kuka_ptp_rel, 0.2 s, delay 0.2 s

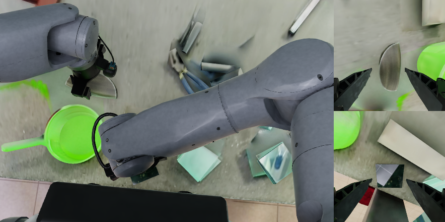R joints -29 -85 -32 -100 146 7 -66, 124 53 28, -10 -5 -99, 46 -89 0, 78. L joints 32 -42 8 -93 1 37 -55, 329 195 40, -4 1 -100, -99 17 4, 78. Camera 93 -16 903, 19 2 -98, 9 -100 0

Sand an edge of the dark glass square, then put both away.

R: PTP_REL {A1 -0.13, A2 -0.09, A3 -0.05, A4 0.27, A5 -0.08, A6 0.06, A7 0.10}
L: PTP_REL {A1 0.25, A2 -0.31, A3 0.01, A4 0.51, A5 -0.01, A6 -0.16, A7 0.26}
